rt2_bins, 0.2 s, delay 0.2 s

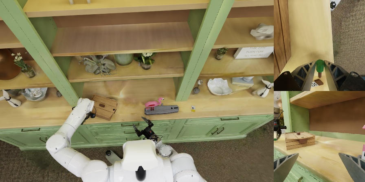R 401 -12 60, 82 57 0, 57 -82 0, 87. L 475 437 26, 7 33 -94, -98 20 0, 16. Camera -85 4 1265, 54 -2 -84, -7 -100 -2

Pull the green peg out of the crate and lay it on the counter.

0 128 128 128 128 128 128 0 128 128 125 127 128 128 255
